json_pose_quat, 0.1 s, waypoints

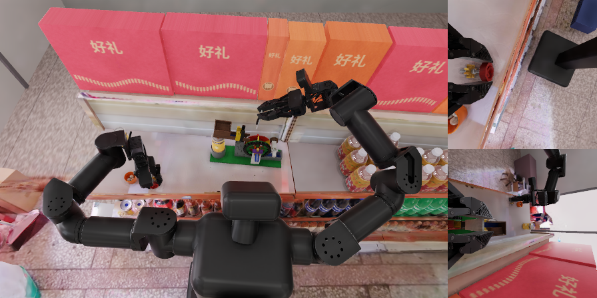R 477 -54 328, 1 87 -49, 100 -1 -1, 25. L 281 384 24, -12 -5 -99, -39 92 0, 37. Camera -167 46 1088, 53 3 -85, 8 -100 1
{"right": {"position": [0.477, -0.054, 0.328], "rotation": [0.356, -0.616, -0.606, -0.357], "gripper": 0.025}, "left": {"position": [0.281, 0.384, 0.024], "rotation": [0.066, 0.198, -0.978, 0.011], "gripper": 0.037}}

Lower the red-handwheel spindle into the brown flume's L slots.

{"right": {"position": [0.478, -0.054, 0.328], "rotation": [0.357, -0.615, -0.608, -0.353], "gripper": 0.014}, "left": {"position": [0.281, 0.383, 0.024], "rotation": [0.069, 0.202, -0.977, 0.014], "gripper": 0.026}}
